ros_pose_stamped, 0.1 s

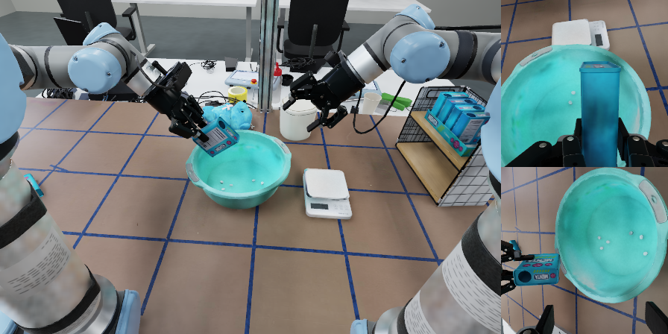R 498 -91 292, -1 67 -74, 1 -74 -67, 88. L 493 141 238, 1 -66 -75, -99 8 -8, 34. Camera -111 -18 674, 74 5 -67, 7 -100 1
right_pose: {position: {x: 0.4979, y: -0.0911, z: 0.2919}, orientation: {x: -0.933, y: -0.008, z: 0.000, w: 0.359}}
right_gripper: {position: 0.0880}
left_pose: {position: {x: 0.4930, y: 0.1409, z: 0.2381}, orientation: {x: 0.626, y: -0.696, z: 0.265, w: 0.232}}
left_gripper: {position: 0.0343}

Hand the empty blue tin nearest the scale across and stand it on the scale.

right_pose: {position: {x: 0.4782, y: -0.0197, z: 0.2832}, orientation: {x: -0.924, y: -0.005, z: 0.002, w: 0.382}}
left_pose: {position: {x: 0.4751, y: 0.0684, z: 0.2393}, orientation: {x: 0.657, y: -0.650, z: 0.272, w: 0.269}}
left_gripper: {position: 0.0001}
